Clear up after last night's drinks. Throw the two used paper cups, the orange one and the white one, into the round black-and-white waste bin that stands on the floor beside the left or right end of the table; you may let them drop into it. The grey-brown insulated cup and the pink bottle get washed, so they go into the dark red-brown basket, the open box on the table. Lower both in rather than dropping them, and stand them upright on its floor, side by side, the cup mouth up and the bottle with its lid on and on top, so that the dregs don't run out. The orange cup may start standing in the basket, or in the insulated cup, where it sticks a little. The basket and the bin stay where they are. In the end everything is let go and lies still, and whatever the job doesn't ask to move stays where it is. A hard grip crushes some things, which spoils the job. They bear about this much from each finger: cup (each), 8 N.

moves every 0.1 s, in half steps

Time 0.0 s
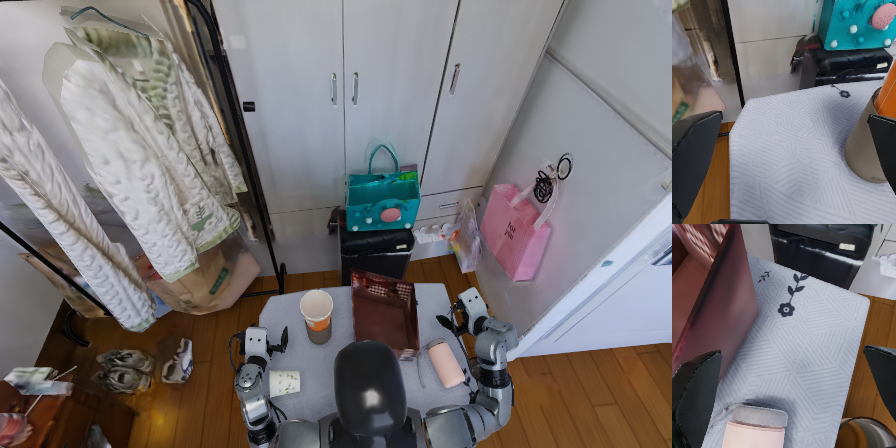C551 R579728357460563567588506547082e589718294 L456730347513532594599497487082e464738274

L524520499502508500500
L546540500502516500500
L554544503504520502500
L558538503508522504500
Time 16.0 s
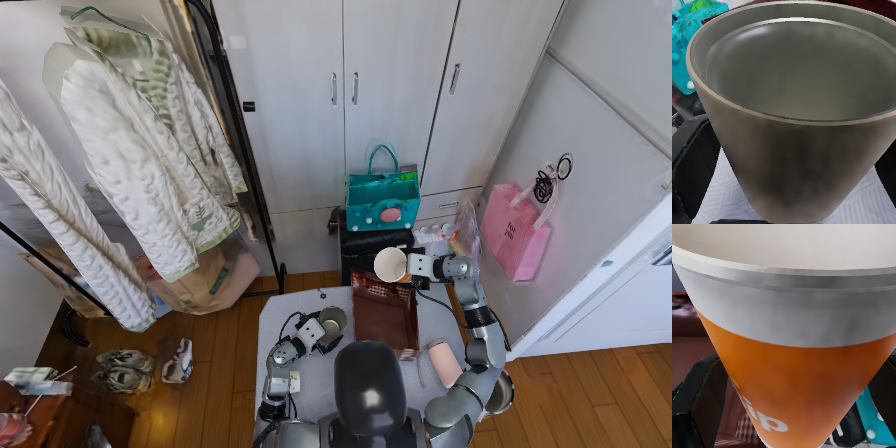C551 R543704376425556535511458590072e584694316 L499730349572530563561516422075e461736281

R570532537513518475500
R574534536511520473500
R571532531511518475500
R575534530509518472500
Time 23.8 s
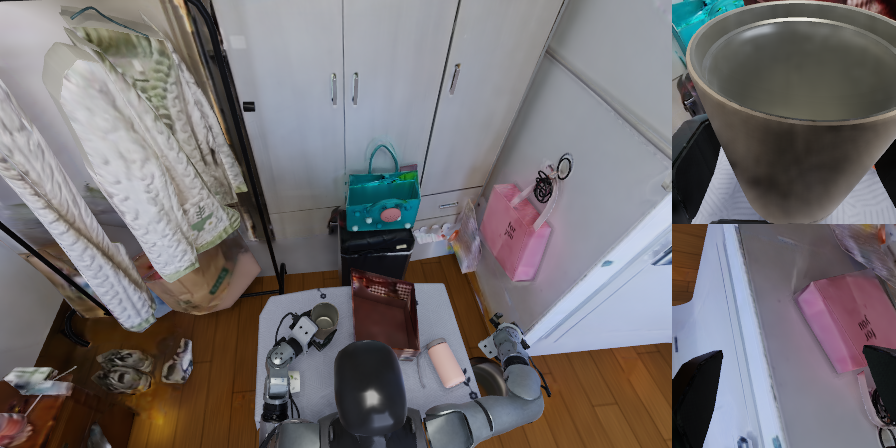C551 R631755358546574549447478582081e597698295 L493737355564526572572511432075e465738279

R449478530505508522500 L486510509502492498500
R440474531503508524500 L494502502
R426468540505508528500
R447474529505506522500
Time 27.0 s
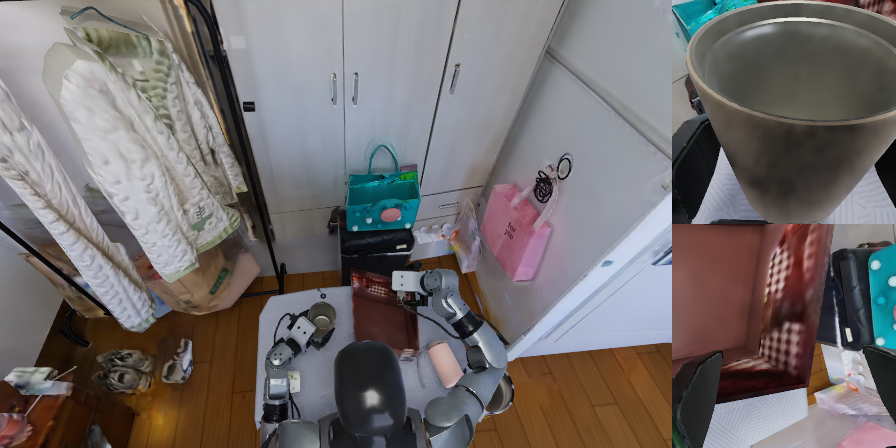C551 R548722373463584540510461592081e584696315 L492737355563525574574511433075e465738278

R431488483495498520500
R423486478493498522500
R407482473493496528500
R433482481495498522500
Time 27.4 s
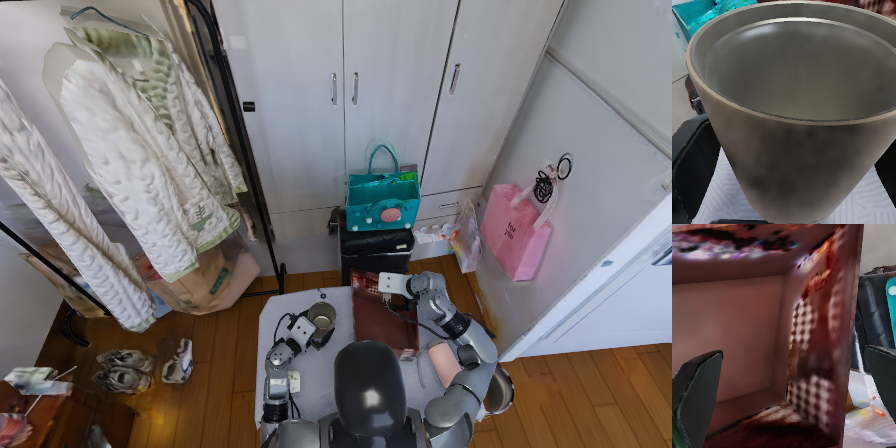C551 R536723369453582534514469594081e580698318 L492737355563525574574511433075e465738278

R435480477497498522500
R427478472495498522500
R412478464493496526500
R435480475495498520500
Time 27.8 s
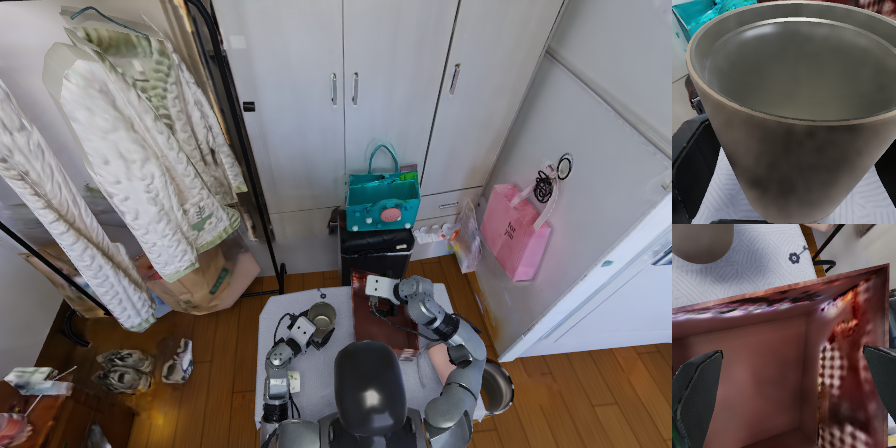C551 R525723364444578529517477596081e575701321 L492737355563525574574511433075e465738278

R439480471495498520500
R432480465495498522500
R422480458493496526500
R441482469495498520500
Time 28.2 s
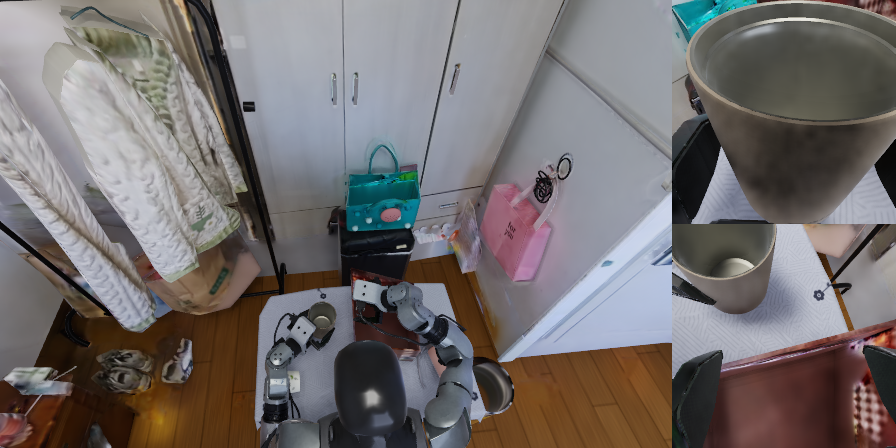C551 R514722359436573525519484597081e570704322 L492737355563525574574511433075e465738278

R453484472495500516500
R457484472497500516500
R459484472497498516500
R467484476497498512500
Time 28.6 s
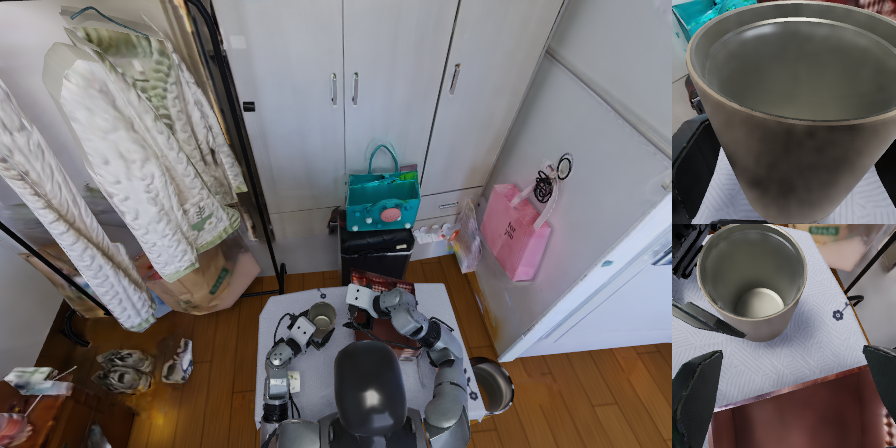C551 R508721354431569523522490597081e565707323 L492737355563525574574511433075e465738278

R471486481500498510500
R473486483500498510500
R475484485502496510500
R479486485500496508500
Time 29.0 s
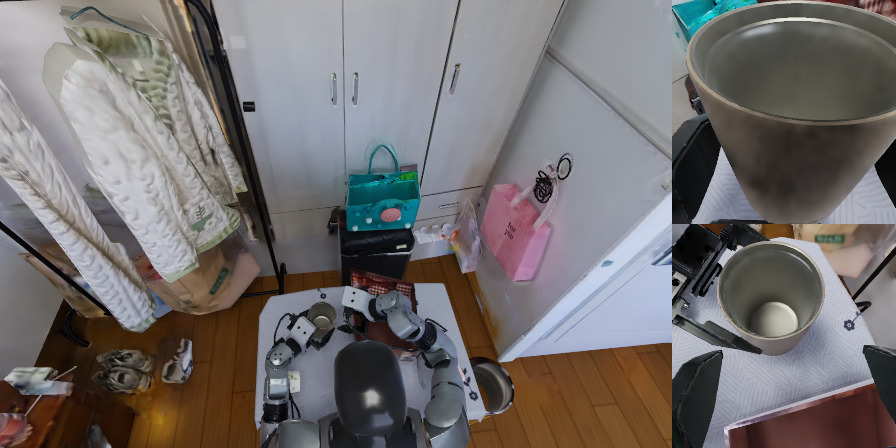C551 R504721352429567521522492597081e562708323 L492737355563525574574511433075e465738278

R479488485500496508500
R479488485500498508500
R483488489502498506500
R488488491504496506500
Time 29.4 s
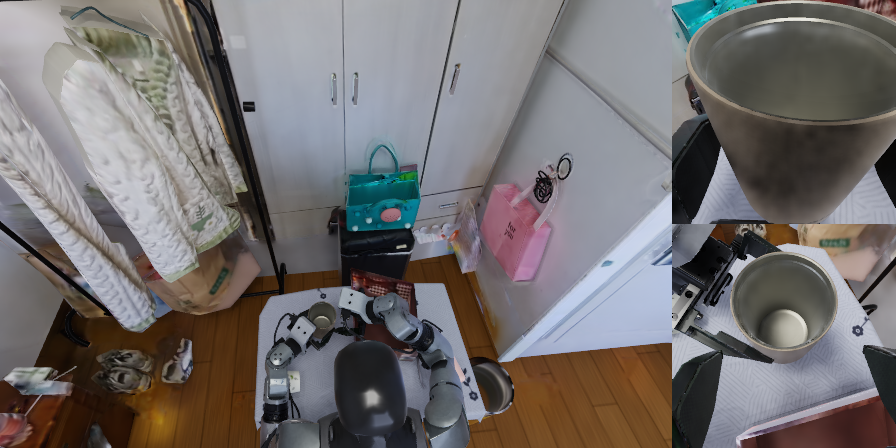C551 R502721351428566520522495597081e561709323 L492737355563525574574511433075e465738278

R490488494504496504500
R490488494504496504500e504494502
R490486496504496504500
R490486492502494504500
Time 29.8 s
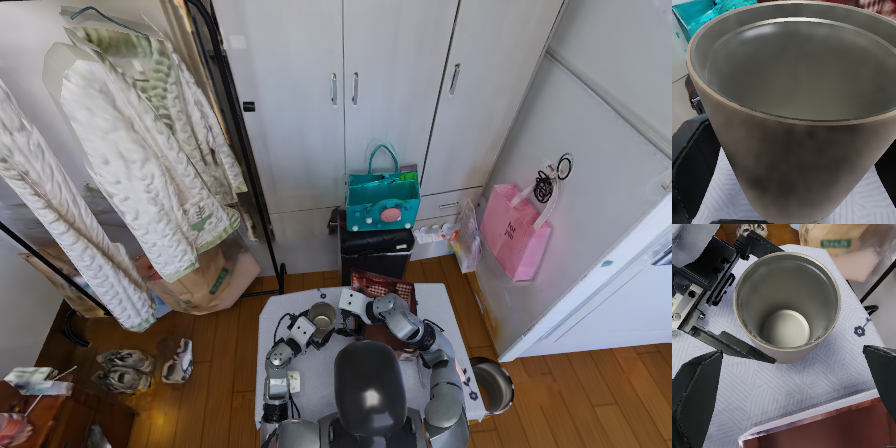C551 R502721350427565520522495598081e561709323 L492737355563525574574511433075e465738278

R492488498
R496492500
R498496500
hold
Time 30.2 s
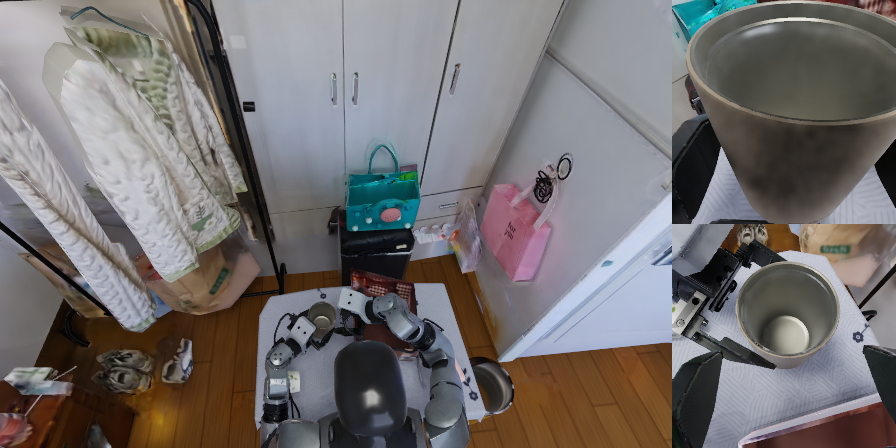C551 R501720350426564520521494598081e561708323 L492737355563525574574511433075e465738278

hold
hold
hold
R482516507
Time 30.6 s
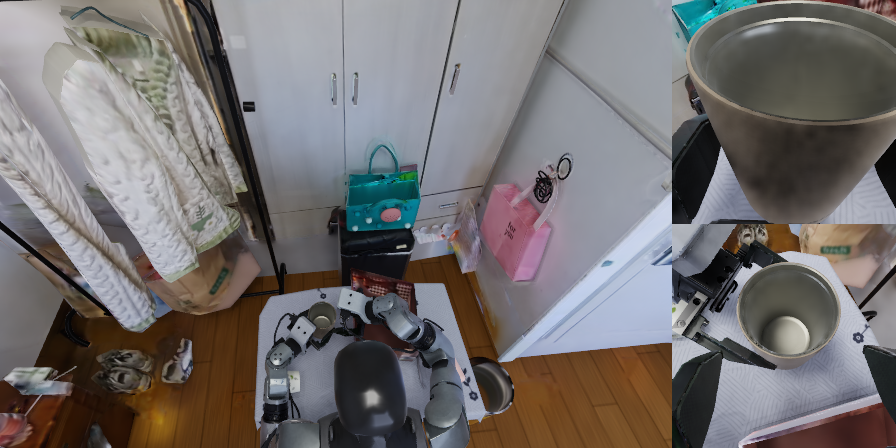C551 R501720350426564520521493598081e561709323 L492737355563525574574511433075e465738278

R465530510502500502500
R467532510
R475532515
R477528513
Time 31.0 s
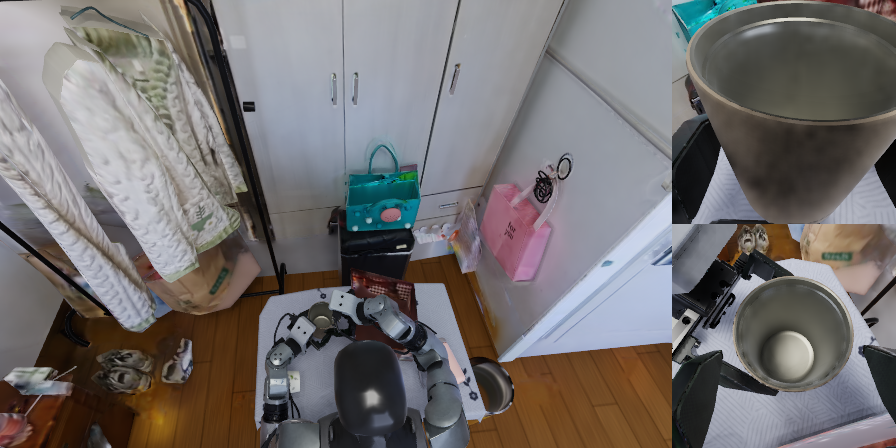C551 R495724351425563520520493598081e557711322 L492737355563525574574511433075e465738278

R477530511
R484524507
R486522505
R488520505
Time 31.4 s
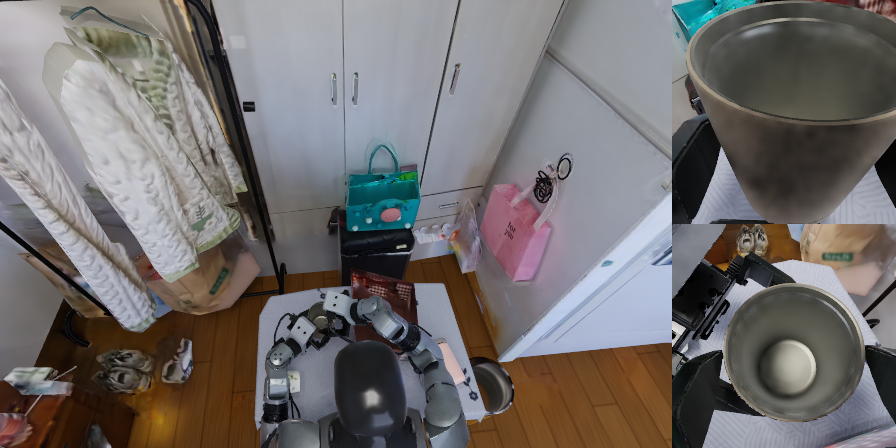C551 R492726352425563520520493598081e555712322 L492737355563525574574511433075e465738278

R488520505
R490518504
R490518504
R490518504
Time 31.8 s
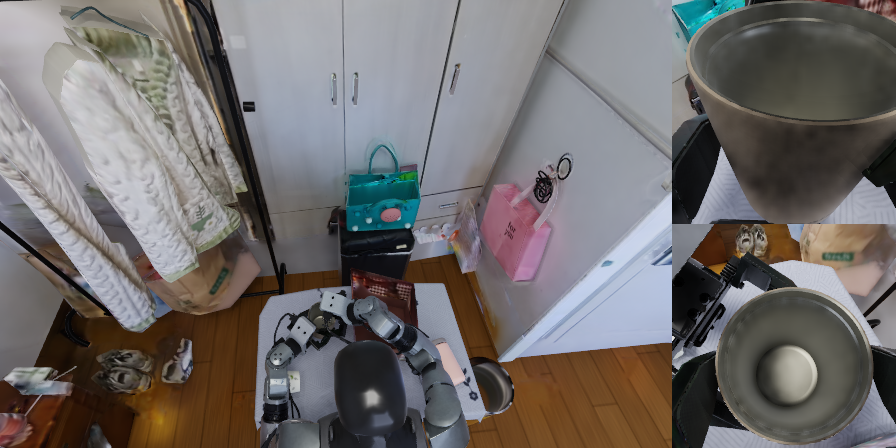C551 R490728353425563520520493598081e554713322 L492737355563525574574511433075e465738278

R492514502498502498495
R496510500498502498495
R500508500500500498494
R502508500500502498494
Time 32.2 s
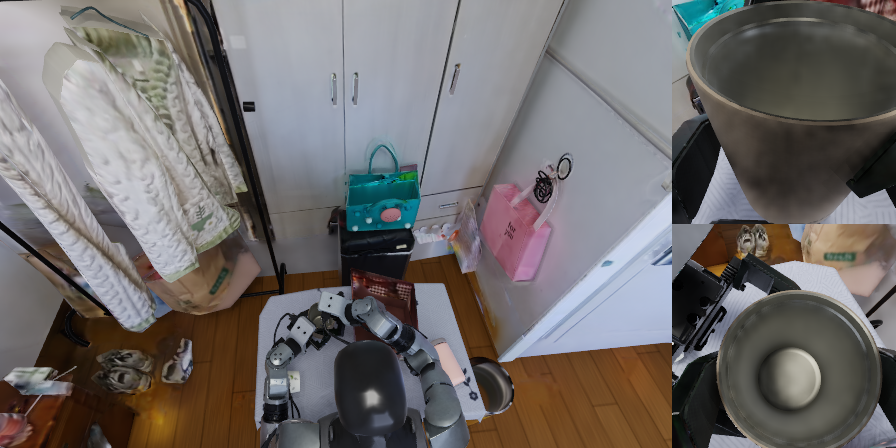C551 R489729353425563520520494598076e553713321 L492737356562526574574511434075e465738278

R502508500500502498494
R502506502500502498494
R502504502500502498495
R502504502500502498495
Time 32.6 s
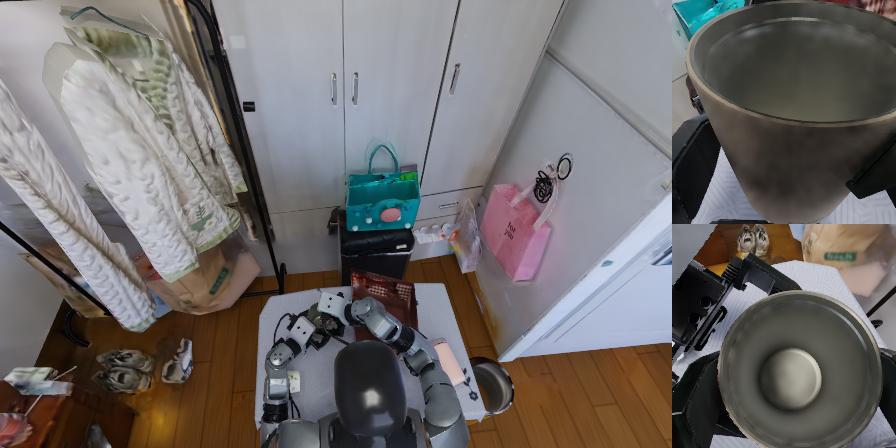C551 R489729353425563520520493598075e553713321 L491738355562526574574511434075e465738278

R502504502500502498507
R504504502
R504502502
hold
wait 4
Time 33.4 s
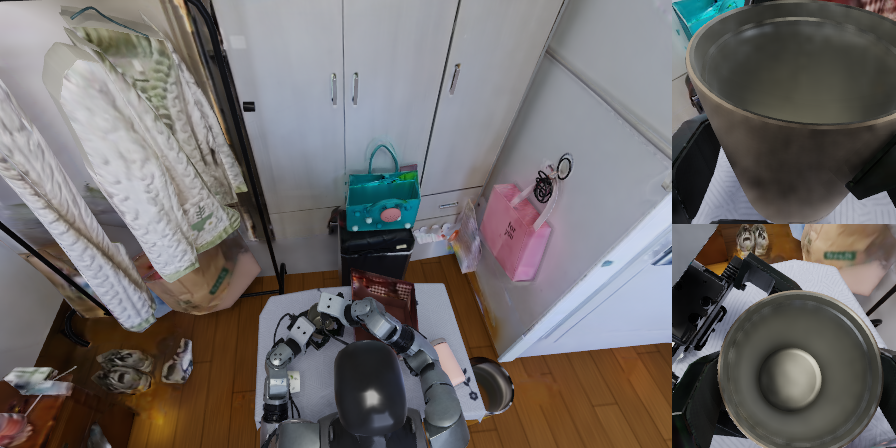C551 R489730353425563520520493598075e553713321 L491738355562526574574511434075e465738278

L502498500500500500514
L502498500500502500507
R496496496 L498504502
R488490491500494504500 L496510500
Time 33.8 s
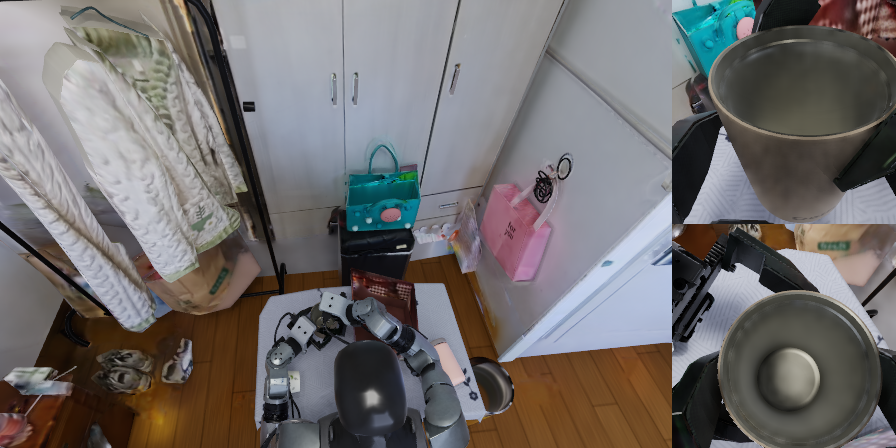C551 R490731354427565522523493597075e553713321 L492736356563524574573512433081e465738278

R488492493500494504500 L496510500
R490492494500494504500 L496510500
R492492496 L496506500
R494494498 L498504500
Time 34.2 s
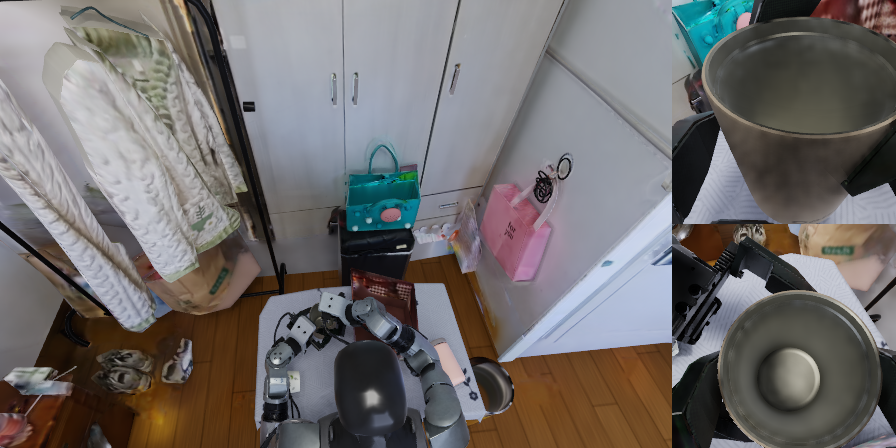C551 R490731354426564520521493597075e553713321 L492737356563525573573511433081e465738278

R496496498
hold
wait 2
L483496481
L466490460500498500500
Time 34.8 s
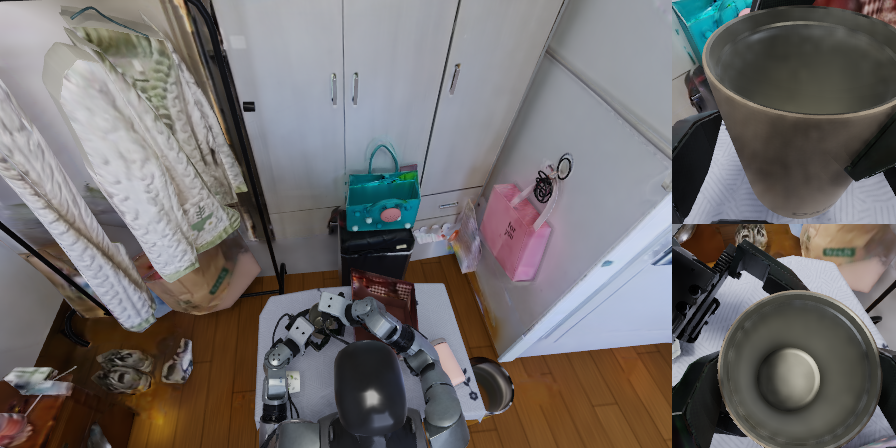C551 R489730353426564520521494598075e553713321 L490738354562527573574511433081e464738277

L453480446
L449470445
L448470449504498500500
R510482506500502500500 L439472475506494502500
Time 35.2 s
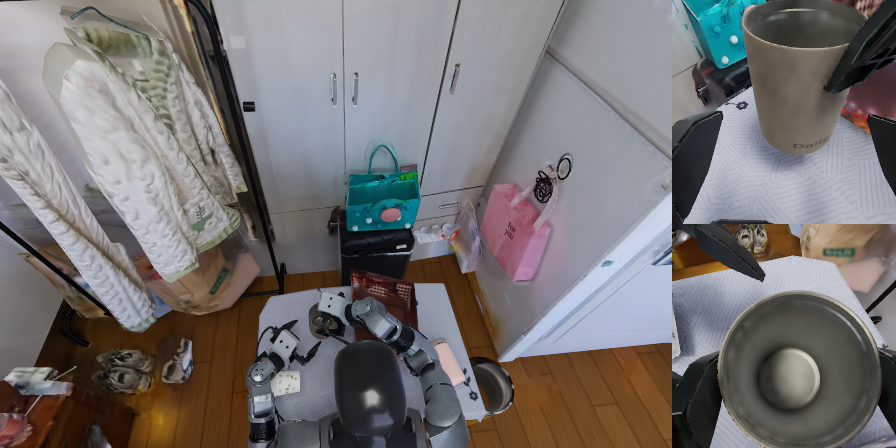C551 R489730354426564520521493598075e553713322 L481734345561527574575511434081e461736269

R517464511498504500500 L428472499508488506500
R523454513496506498500 L419476514510486506500
R533448514494508498500 L424476530508482506500
R541444516494508500500 L432474543510482504500
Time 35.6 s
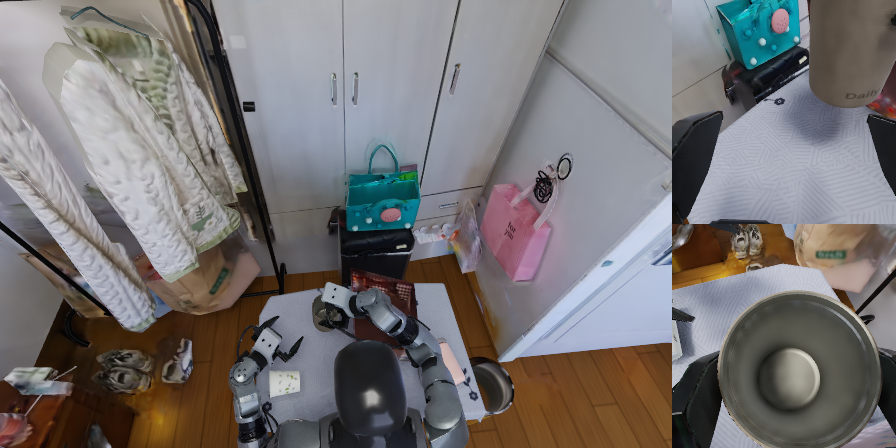C551 R493721356427564522524494597075e554707324 L469730348555525580579517441081e458735271

R545440518494510500500 L435474551508480506500
R530462509494506500500 L454488534504486504500
R536468510494508500500 L456486536504486504500
R549470514492512498500 L452480546506484504500
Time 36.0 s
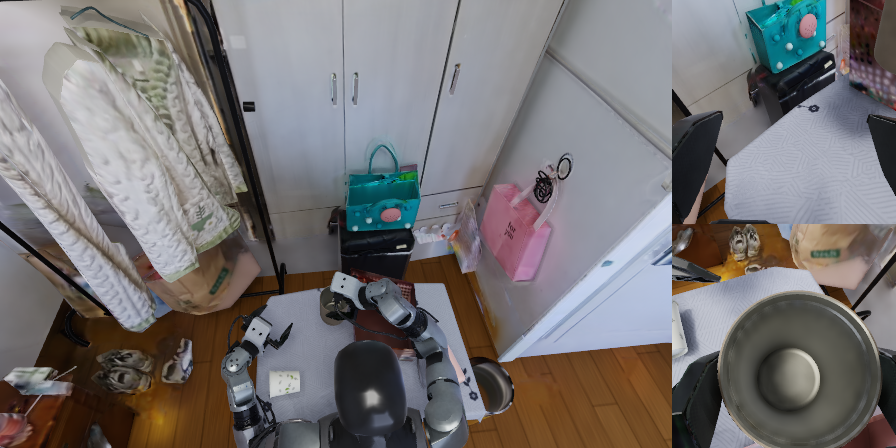C551 R499713358427565523527496596075e557701326 L461726355548522585583521448081e455733277

R563456521494516498500 L441472559508480506500
R541470512494510500500 L460486538504486506500
R549486512494512500500 L462486538504486504500
R561492517494516498500 L460478546506484506500
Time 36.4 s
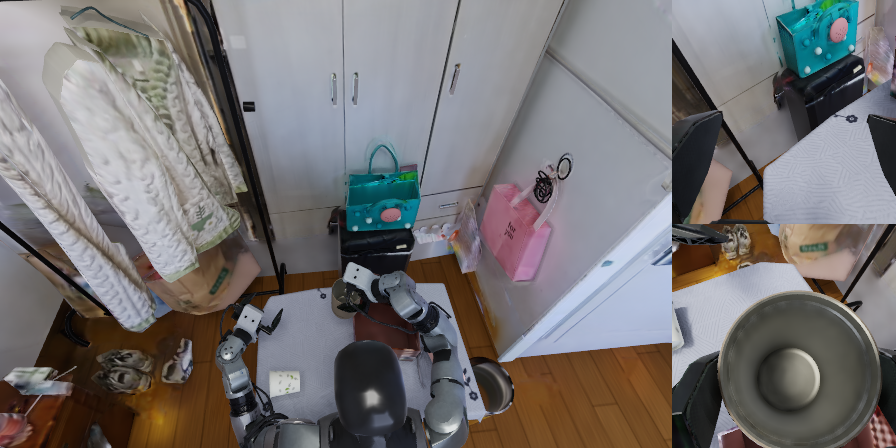C551 R507707360429565527533497594075e562696326 L453721363539520590587524457081e453730283

R581490526494520496500 L449468560508480506500
R553496515494512498500 L464484540502486506500
R551510515494514498500 L464482540502484506500
R559522517494518498500 L462472546504482506500
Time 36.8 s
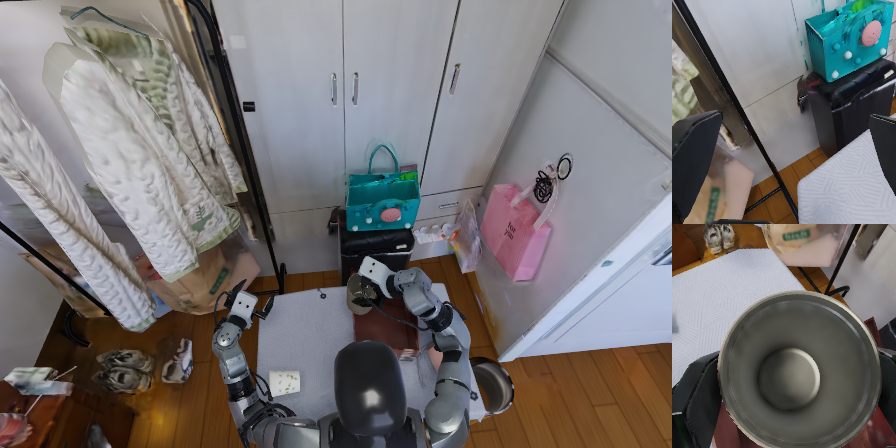C551 R517707363433568531540498591075e568694325 L447717372530518594590528466081e452727290

R577528524494526496500 L453462558508480506500
R553516517496518498500e535498486 L466480538504486506500
R537534518496518498500e523512489 L481494517500492504500
R527558517492518500500 L494498504
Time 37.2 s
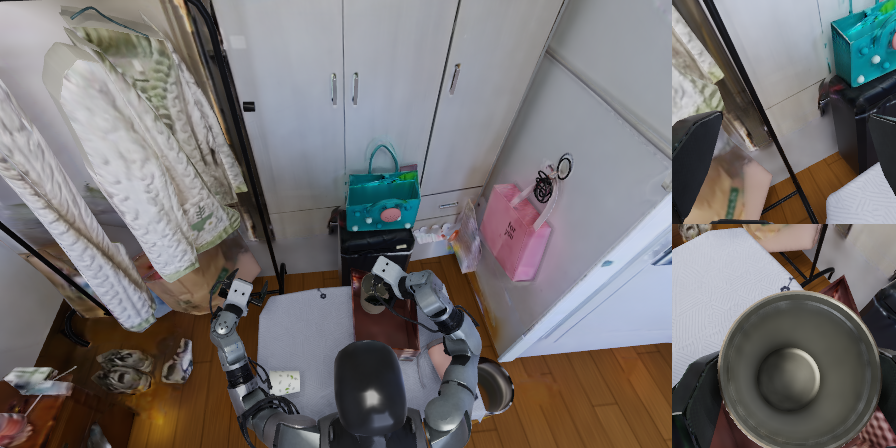C551 R526712365438570536550499586075e573696323 L442714377523517596591530473081e452724296

R527572521492520498500 L496492502
R519570521496518498500 L496492502
R513572523498518498500 L498492502
R509574520500518498500 L498494502
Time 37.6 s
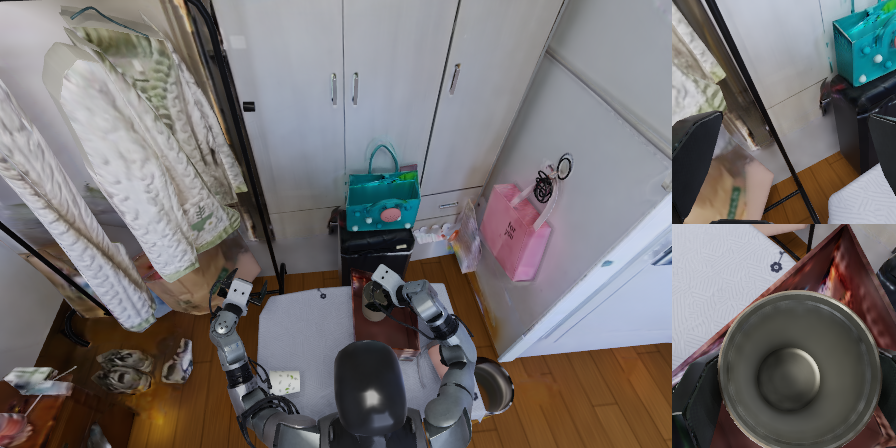C551 R527726367442572538558503582075e572705321 L442714378523517596591530473081e452723296

R509570518500516498500 L498496502
R511562517500514496500
R509552512502510496500
R510544510502508496500
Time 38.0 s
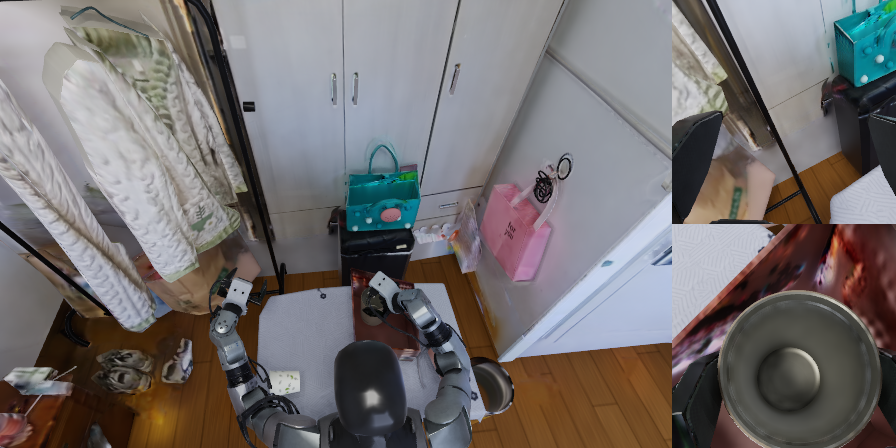C551 R527736369445572541562503578075e570712318 L441713378522517596591531473081e452723296

R510534506500506498500
R510528506
R510528504
R510528502
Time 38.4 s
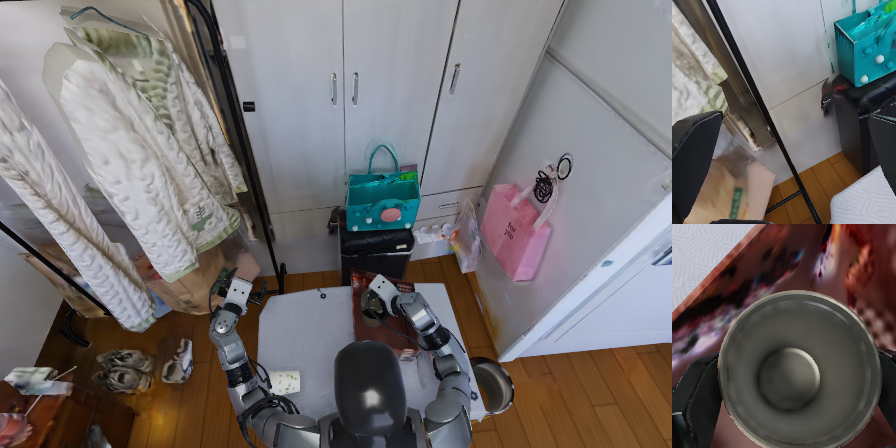C551 R527740369445572542563503577075e570715317 L441713378522517596591531473081e452723296

R508526502
R508526502e510502494
R508526502e510500494
R506526496
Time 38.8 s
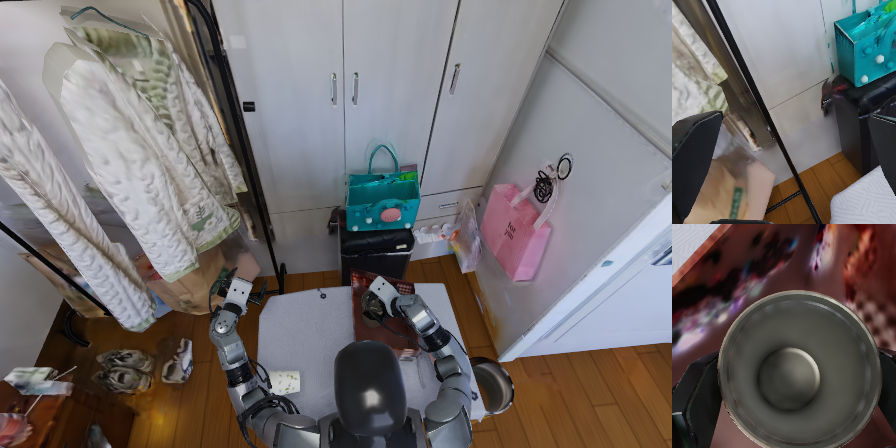C551 R527743370446572543564501577075e571715316 L441713378522517596591531473081e452723296

R504520496
R508512498
R508510498
R508510498
R508508498
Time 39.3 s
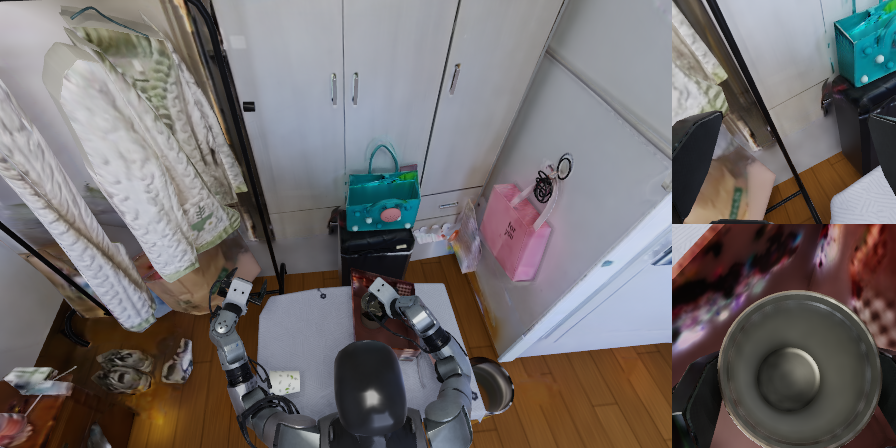C551 R527744370446572543564502577075e571716315 L441713378522517596591531473081e452723296

R508510498
R506508498
R504504498
hold
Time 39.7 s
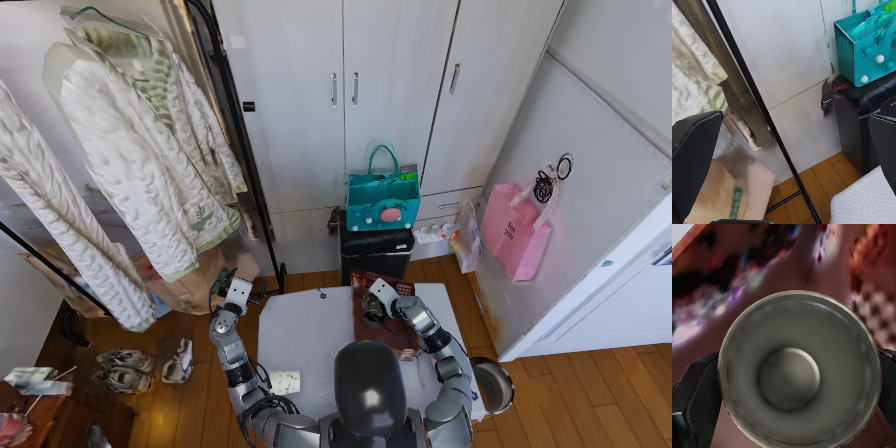C551 R528745369446572543564502577075e571716315 L441713378522517596591531473081e452723296

hold
R502502500500500498514
R502502500500500498507
R502502500500500498505
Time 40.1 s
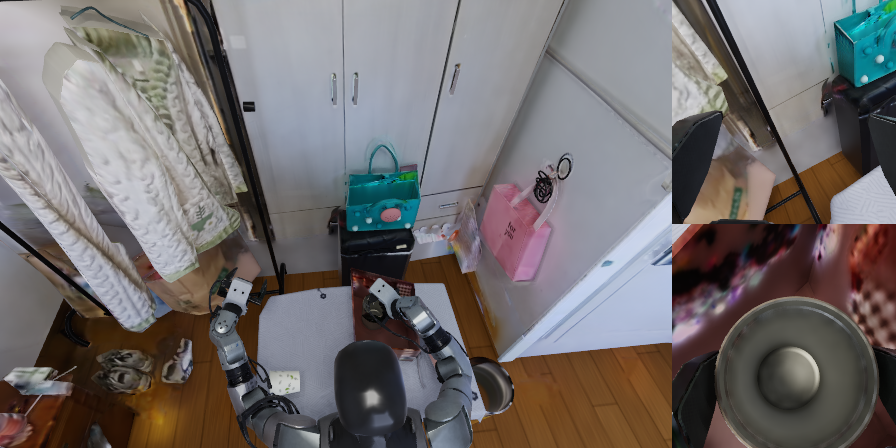C551 R528745369446573543564502577081e572716315 L441713378522517596591531473081e452723296

hold
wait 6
R504474494 L482506491504488504500
R508450490500500502500 L463512482508476508500
R511426485 L455512478512472511500
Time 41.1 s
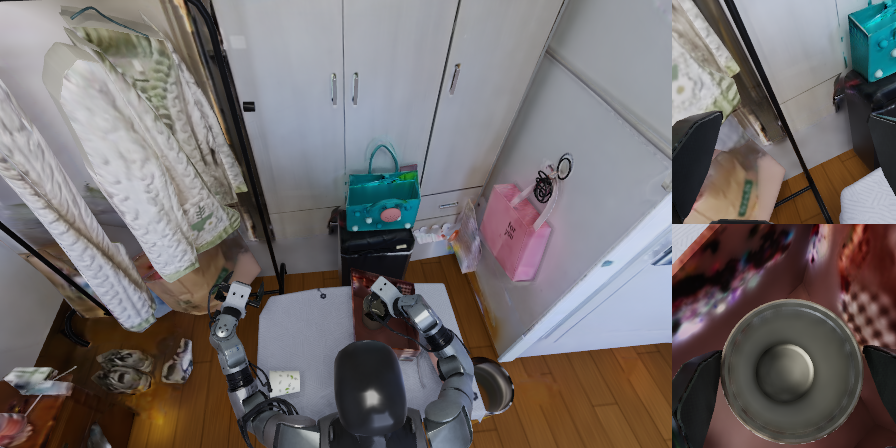C551 R529740369448573544564500577081e573713316 L438715376514516598592534481081e452725294

R511420481500498504500 L459508478512474509500
R511424479 L465506480510476508500
R479448469498484504500 L479502487506484504500
R448468461498474506500 L490500494504492502500
